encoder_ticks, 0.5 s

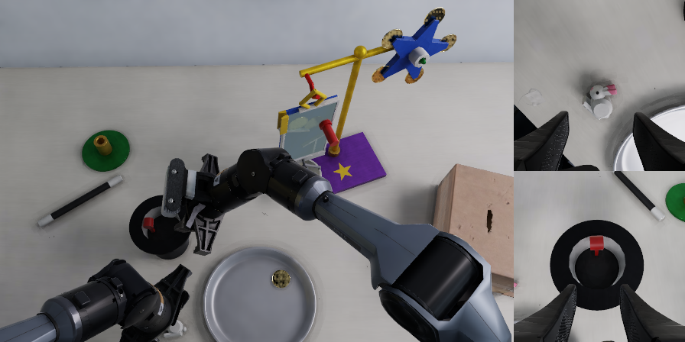R joints 40 122 -94 38 44 -68, 302 135 134, 2 62 -79, 100 -1 2, 38. L joints -44 81 -31 -2 43 -99, 141 162 70, 3 -4 -100, 84 -54 5, 56. Camera 2 -2 862, 47 2 -88, 2 -100 -1
2502,3434,981,2482,2553,1280,38,1547,2969,1695,2020,2532,919,56

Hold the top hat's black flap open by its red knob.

2506,3489,936,2608,2536,1184,39,1529,2971,1685,2013,2554,895,55
